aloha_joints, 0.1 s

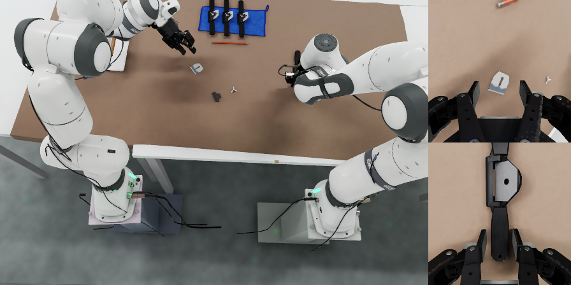R joints 25 -7 -7 -155 -15 159 34, 423 -276 16, 19 -1 -98, -4 -100 0, 38. L joints -8 14 -13 -120 -41 124 34, 517 175 62, -16 -56 -81, -31 -75 58, 60. Camera -299 25 1114, 37 2 -93, 7 -100 1
[-0.133, 0.239, -0.220, -2.092, -0.707, 2.171, 0.591, 0.68, 0.438, -0.121, -0.131, -2.712, -0.257, 2.780, 0.600, 0.43]

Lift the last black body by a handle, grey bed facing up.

[-0.133, 0.239, -0.220, -2.092, -0.707, 2.171, 0.591, 0.68, 0.436, -0.115, -0.128, -2.705, -0.270, 2.778, 0.620, 0.43]
